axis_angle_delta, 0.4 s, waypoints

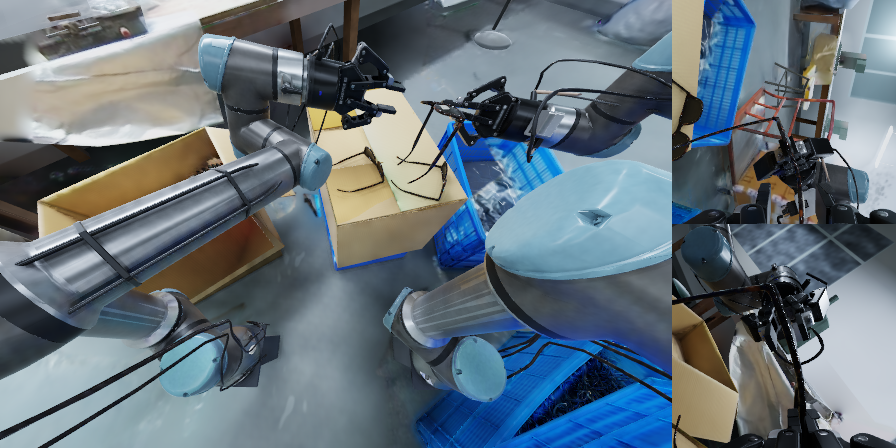R 492 -230 827, 29 96 2, 53 -18 83, 6. L 467 -109 858, 9 -97 -23, 21 -21 96, 35. Camera 69 -3 1108, 45 1 -89, 1 -100 0

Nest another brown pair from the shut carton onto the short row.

right position: 0.1 -0.1 0.0; rotation: 0.35 0.50 -0.79 0.7; gripper: 0.0
left position: -3.6 -2.5 1.2; rotation: -0.54 0.43 -0.72 4.3; gripper: 3.4
